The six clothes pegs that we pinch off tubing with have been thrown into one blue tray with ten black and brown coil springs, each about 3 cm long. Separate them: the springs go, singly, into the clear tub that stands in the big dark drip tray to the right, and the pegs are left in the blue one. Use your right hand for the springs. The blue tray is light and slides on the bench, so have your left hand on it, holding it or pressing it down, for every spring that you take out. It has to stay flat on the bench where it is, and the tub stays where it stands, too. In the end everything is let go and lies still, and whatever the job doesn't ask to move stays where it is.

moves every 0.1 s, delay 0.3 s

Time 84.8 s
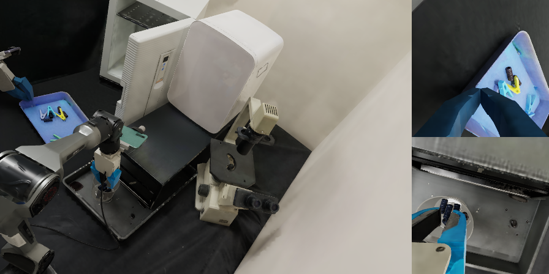C542 R487713387505599515592501462018 L399717466558580514581441504000

R490458505507497498500 L498503500
R481451514511492496500 L497503500
R464462527510484496500 L497503500
R450475535506478497500 L497503500
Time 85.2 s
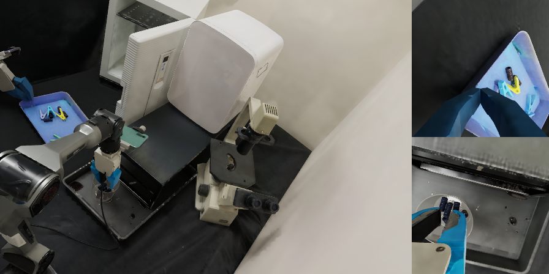C542 R487708386505599516592501461018 L399717466558580514581441504000

R444487540503474498500 L498503500
R444494542502473498500 L498503500
R447502543501473498520 L498503500
R447505546502474498520 L498503500
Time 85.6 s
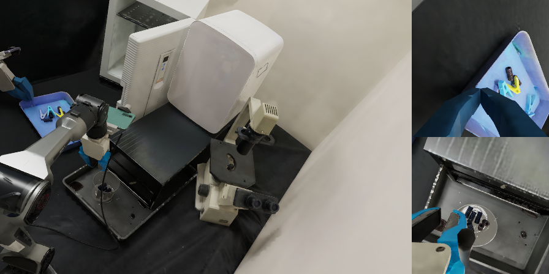C542 R472699397503596526598502482018 L399717466558580514581441504000

R447507550503475499509 L497503500
R447508552503475499500 L497503500
R447509552503475499500 L497503500
R447509552503474499500 L498503500
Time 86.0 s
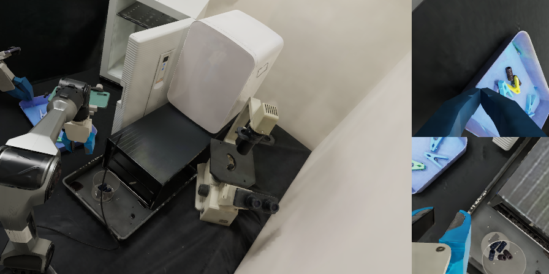C542 R455703411497597525599500511037 L399717466558580514581441504000

R446509551503474499500 L498503500
R446509550503473499500 L498503500
R455507539502477499500 L497503500
R465506528501482499500 L497503500
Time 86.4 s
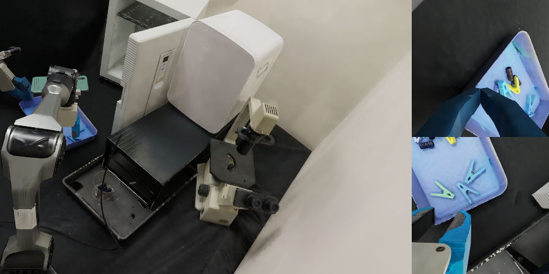C542 R438708428491596525592499538037 L399717466558580514581441504000

R479501514501489499500 L498503500
R489497505501494500500 L498503500
R495494501 L497503500
R497493501 L497503500
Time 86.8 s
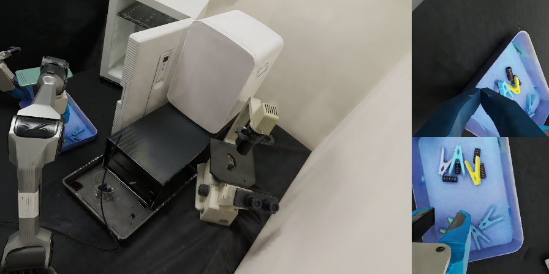C542 R426713439486596524582498557037 L399717466558580514581441504000

R497493501 L498503500
R497494500 L498503500
R498495500 L498503500
R498496500 L497503500
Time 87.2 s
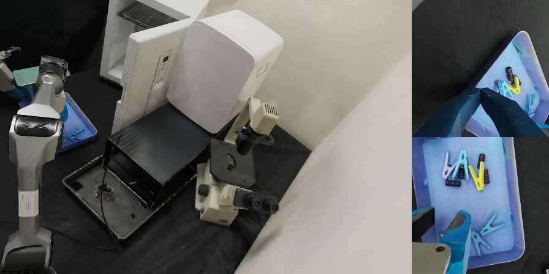C542 R425712440485596524581498558037 L399717466558580514581441504000

R499497500 L497503500
R499498500 L497503500
L498503500
L498503500
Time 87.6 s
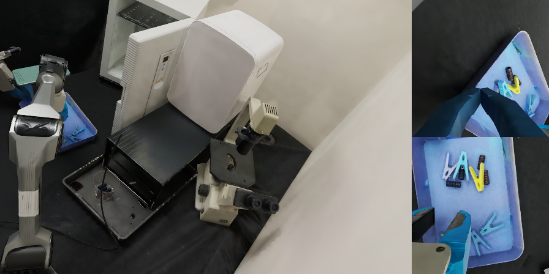C542 R425712440485596524581498559037 L399717466558580514581441504000

R494502509500502500500 L498503500
R488506519499503501500 L497503500
R483509525500505501500 L497503500
R482514525500505501500 L498503500
R486519519499504500500 L498503500
R491521514 L498503500
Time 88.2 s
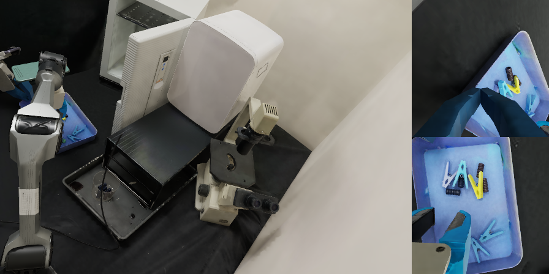C542 R421712445484595525582499557037 L399717466558580514581441504000

R498519507 L497503500
R501517503 L497503500
R503514502 L497503500
R502514502499501499500 L498503500
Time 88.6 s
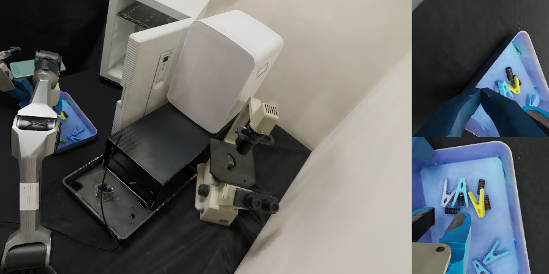C542 R417717450484596525583500555037 L399717466558580514581441504000

R502517502 L498503500
R503518502 L498503500
R503519501 L497503500
R504521500 L497503500
